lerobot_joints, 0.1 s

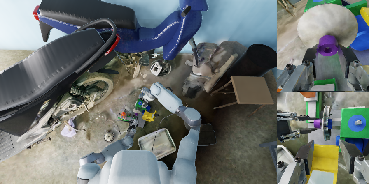R joints 12 70 -69 53 41 -39 -58, 557 -41 246, -12 33 -94, 94 -27 -21, 41. L joints 51 -71 35 -68 -19 -4 -37, 515 14 116, 91 -21 -35, -32 -89 -31, 29. Camera 58 -6 1557, 44 0 -90, 2 -100 1
{"right_j1.pos": 12.0, "right_j2.pos": 69.7, "right_j3.pos": -68.7, "right_j4.pos": 53.0, "right_j5.pos": 40.8, "right_j6.pos": -39.0, "right_j7.pos": -57.7, "right_grip.pos": 41, "left_j1.pos": 50.7, "left_j2.pos": -71.2, "left_j3.pos": 34.7, "left_j4.pos": -68.4, "left_j5.pos": -19.3, "left_j6.pos": -3.7, "left_j7.pos": -37.0, "left_grip.pos": 28}

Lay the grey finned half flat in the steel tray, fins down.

{"right_j1.pos": 12.0, "right_j2.pos": 69.7, "right_j3.pos": -68.7, "right_j4.pos": 53.0, "right_j5.pos": 40.8, "right_j6.pos": -39.0, "right_j7.pos": -57.7, "right_grip.pos": 39, "left_j1.pos": 52.1, "left_j2.pos": -68.4, "left_j3.pos": 30.4, "left_j4.pos": -70.3, "left_j5.pos": -30.8, "left_j6.pos": -10.8, "left_j7.pos": -25.3, "left_grip.pos": 17}
